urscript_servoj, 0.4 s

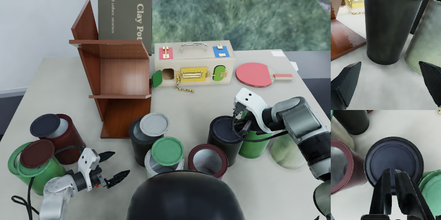R joints -91 -66 65 26 51 46 58, 381 -157 167, 35 53 -77, 82 -57 -2, 7. L joints -16 38 9 8 -26 16 -60, 320 170 74, 61 -75 -26, -75 -65 11, 81. Camera 7 7 674, 65 4 -76, 3 -100 -3
servoj([-1.5903, -1.1471, 1.1387, 0.4587, 0.8981, 0.7953, 1.0111]) # right
rq_move(232) # right
servoj([-0.2855, 0.6603, 0.1559, 0.1430, -0.4567, 0.2782, -1.0491]) # left
rq_move(0) # left

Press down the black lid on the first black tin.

servoj([-1.5730, -1.0941, 1.1366, 0.5009, 0.8982, 0.7826, 0.9807]) # right
rq_move(237) # right
